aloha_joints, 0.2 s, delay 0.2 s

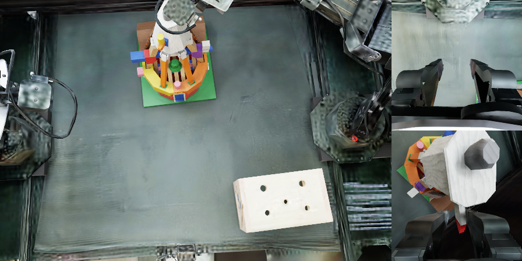R joints -32 15 -24 4 79 -88, 248 -30 272, 12 31 -94, 52 79 33, 24. L joints 0 -38 25 0 103 -1, 4 327 273, 0 0 -100, 100 1 0, 38. Camera -191 -26 901, 23 -2 -97, -5 -100 0
[-0.006, -0.671, 0.445, 0.002, 1.793, -0.022, 0.60, -0.550, 0.254, -0.420, 0.069, 1.384, -1.530, 0.37]

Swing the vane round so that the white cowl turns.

[-0.006, -0.671, 0.445, 0.002, 1.793, -0.022, 0.62, -0.546, 0.145, -0.279, 0.066, 1.346, -1.182, 0.38]
